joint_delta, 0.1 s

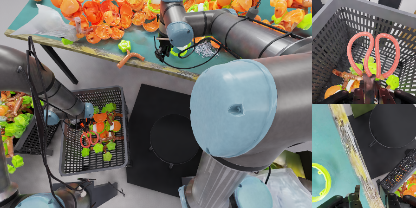R joints 95 -66 94 -118 -89 -42, 604 -113 844, 0 2 -100, -74 67 1, 40. L joints 90 -32 118 -153 -102 -26, 384 378 461, -38 -20 -90, -46 89 0, 22. Camera 82 -12 1490, 39 -6 -92, -8 -100 3

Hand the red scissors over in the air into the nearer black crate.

R464563429510491438500 L505652417435509520479
